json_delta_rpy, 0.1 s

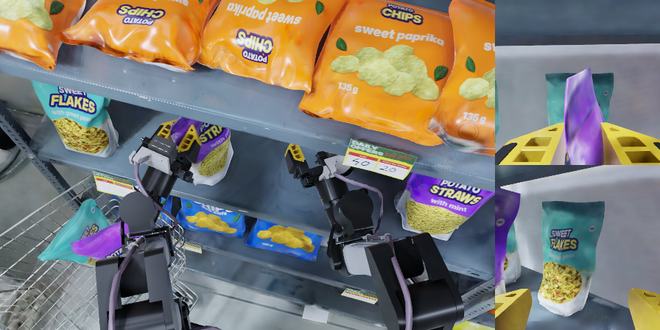R 413 40 200, 81 56 17, 57 -82 0, 67. L 334 272 263, 94 -17 29, -18 -98 -1, 22. Camera -92 34 1059, 43 12 -89, 27 -96 0

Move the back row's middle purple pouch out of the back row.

{"right": {"position": {"x": 23.7, "y": 5.3, "z": 1.1}, "rotation": {"roll": 1.9, "pitch": -1.5, "yaw": 1.2}, "grip": 0.71}, "left": {"position": {"x": -4.0, "y": 15.6, "z": -0.2}, "rotation": {"roll": -0.1, "pitch": 0.0, "yaw": 3.8}, "grip": 0.00}}
